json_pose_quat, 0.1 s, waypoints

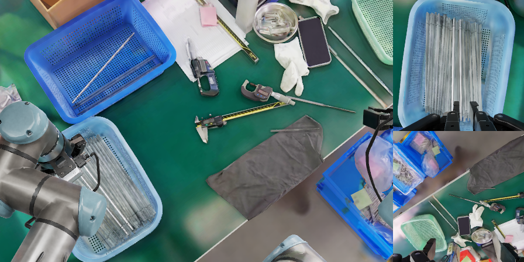R 371 -363 432, 50 -2 -87, 2 100 -1, 88. L 351 307 193, 1 1 -100, -62 79 0, 18. Camera 73 17 1257, 31 -1 -95, -3 -100 0
{"right": {"position": [0.371, -0.363, 0.432], "rotation": [0.258, 0.006, 0.966, -0.006], "gripper": 0.088}, "left": {"position": [0.351, 0.307, 0.193], "rotation": [0.004, -0.326, 0.945, 0.002], "gripper": 0.018}}

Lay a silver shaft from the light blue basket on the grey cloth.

{"left": {"position": [0.351, 0.307, 0.103], "rotation": [-0.001, -0.322, 0.947, 0.001], "gripper": 0.015}}
